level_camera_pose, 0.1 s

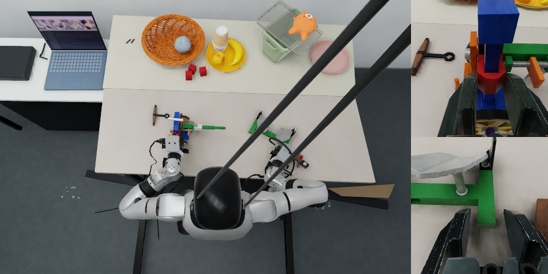R 334 1030 284, 44 50 75, 87 0 -50, 33. L -102 963 325, 6 35 94, 100 -5 -5, 22. Camera 1046, 1 95 31, 100 -1 0
R583757321544550575587500450033 L475741331506535594600495495022

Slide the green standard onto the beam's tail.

R584759322544550575586500450028 L475741331506535594600495495000
